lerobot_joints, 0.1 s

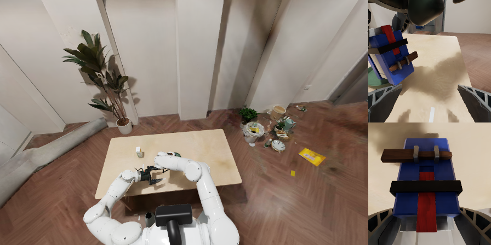R joints 10 -101 -45 -58 -1 7 55, 587 39 142, 56 -20 -81, 33 94 0, 60. L joints 48 -37 -23 -71 -50 -14 -55, 455 127 99, 19 -91 -36, -98 -21 0, 79. Camera -78 -30 1257, 68 -5 -73, -7 -100 0
{"right_j1.pos": 9.6, "right_j2.pos": -101.2, "right_j3.pos": -44.6, "right_j4.pos": -58.2, "right_j5.pos": -1.2, "right_j6.pos": 6.9, "right_j7.pos": 55.3, "right_grip.pos": 76, "left_j1.pos": 47.9, "left_j2.pos": -37.1, "left_j3.pos": -23.1, "left_j4.pos": -70.8, "left_j5.pos": -49.8, "left_j6.pos": -14.1, "left_j7.pos": -55.1, "left_grip.pos": 100}

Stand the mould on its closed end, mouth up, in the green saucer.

{"right_j1.pos": 10.6, "right_j2.pos": -98.0, "right_j3.pos": -46.8, "right_j4.pos": -63.9, "right_j5.pos": -9.3, "right_j6.pos": 7.9, "right_j7.pos": 48.9, "right_grip.pos": 23, "left_j1.pos": 47.9, "left_j2.pos": -37.1, "left_j3.pos": -23.1, "left_j4.pos": -70.8, "left_j5.pos": -49.8, "left_j6.pos": -14.1, "left_j7.pos": -55.1, "left_grip.pos": 100}
